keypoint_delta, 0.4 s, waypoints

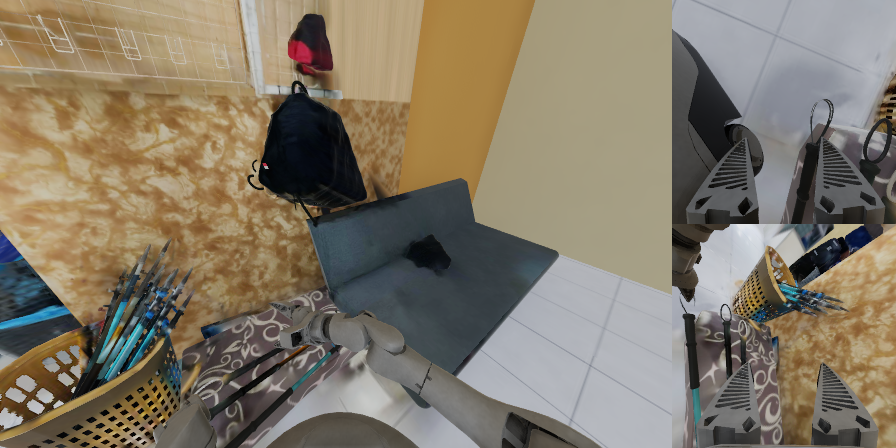R -200 607 453, -77 48 41, -18 -79 59, 119. L -339 918 169, -4 100 -6, -84 0 55, 119. Base. Head 0 27. Camera 1143, 0 46 89, 100 0 0

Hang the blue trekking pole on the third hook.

R499500499499499500503500502 L500500500500500501500500501 B520502481
